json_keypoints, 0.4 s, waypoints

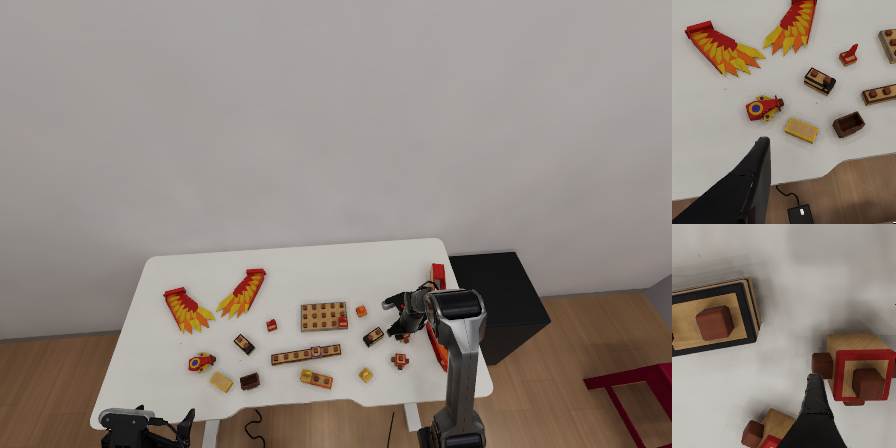R 304 -296 46, -1 0 -100, 33 -94 0, 52. L 79 293 323, 74 -8 -67, -14 -99 -3, 100. Camera -61 -56 1073, 63 -4 -77, -8 -100 -1
{"right": {"points": [306.2, -296.4, 166.2, 292.5, -262.4, 46.4, 316.4, -330.5, 46.1]}, "left": {"points": [-9.3, 303.0, 403.0, 70.8, 233.9, 320.6, 87.7, 352.4, 324.8]}}

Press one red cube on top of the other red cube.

{"right": {"points": [306.4, -295.9, 155.8, 293.2, -261.9, 36.0, 316.5, -329.2, 35.5]}}
